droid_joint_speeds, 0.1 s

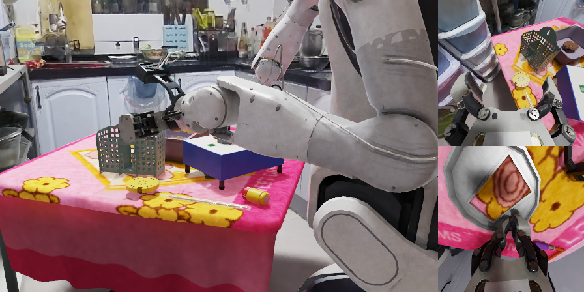R joints 16 -71 -92 -71 40 -22 17, 486 -346 23, 15 9 -98, 57 -82 1, 2. L joints 112 -79 -89 -121 79 -2 -26, 454 247 193, 95 -13 -29, -13 -99 0, 126. Camera -159 890 395, 52 -81 -28, -84 -54 0

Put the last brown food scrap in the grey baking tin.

[0.02, -0.17, -0.06, 0.15, -0.41, -0.37, 0.06, 0.95, 0.00, 0.00, 0.00, 0.00, 0.00, 0.00, 0.00, 0.00]
